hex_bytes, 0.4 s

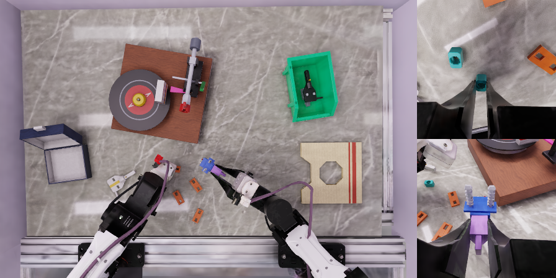R 18 758 -90, -86 12 50, 51 2 86, 20. L -180 833 -172, 8 98 17, 89 1 -46, 13. Camera 856, -1 100 0, 100 1 0

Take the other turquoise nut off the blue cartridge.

800800800800800800FFF8117FB7FD8018137FFFFF
